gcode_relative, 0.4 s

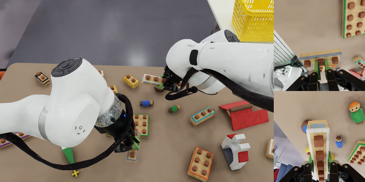R 602 -105 98, 25 49 -84, -97 7 -24, 32. L 317 -11 136, -5 -40 -91, 99 -10 -1, 13. Camera 12 -32 778, 62 3 -78, 4 -100 0

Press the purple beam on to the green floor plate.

T1 G91 G1 X0.0 Y0.0 Z0.0 A0.0 B0.0 C0.0 S0.0
T2 G91 G1 X-20.6 Y-12.6 Z-23.5 A-0.4 B1.4 C-0.1 S0.0
